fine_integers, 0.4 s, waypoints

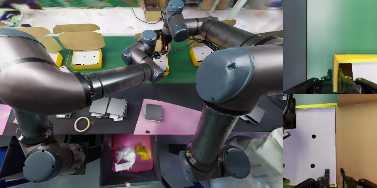R 674 -172 97, 0 1 -100, 100 1 0, 22. L 541 -47 41, 1 0 -100, 100 0 1, 13. Camera 80 1 750, 38 -2 -92, -2 -100 1
67430,-17161,9721,-22070,-22189,-145,2243,54134,-4674,4086,22165,22224,112,1349

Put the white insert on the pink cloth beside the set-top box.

67552,-16823,7053,-22104,-22364,87,2023,53461,-2288,11389,22129,22225,93,1232
